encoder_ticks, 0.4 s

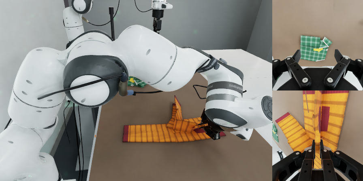R joints -12 31 15 -96 37 113 -26, 635 -225 74, -13 66 -74, 13 -72 -68, 12. L joints -1 -5 -2 -95 -1 89 0, 526 411 342, -4 -1 -100, 1 -100 1, 88. Camera 297 -800 595, 7 87 -49, 100 -8 0
1913,2395,2224,959,2471,3338,1748,12,2034,1994,2026,970,2039,3059,2049,88

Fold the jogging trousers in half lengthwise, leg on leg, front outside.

1881,2455,2237,989,2515,3317,1694,0,2034,1994,2026,970,2039,3059,2049,88
